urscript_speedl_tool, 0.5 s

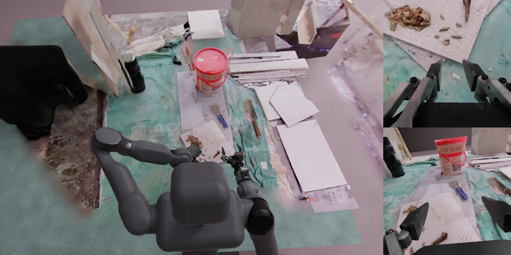R 204 1245 533, -19 28 94, 98 0 20, 88. L 7 1309 462, 25 93 28, 75 1 -67, 34. Camera 1442, -1 88 47, 100 2 0

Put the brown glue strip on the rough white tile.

speedl(in_tool([0.000, 0.000, 0.000, 0.00, 0.00, 0.00]), a=5) # right
rq_move(0) # right
speedl(in_tool([-0.002, 0.000, -0.001, 0.00, 0.00, 0.00]), a=5) # left
rq_move(157) # left
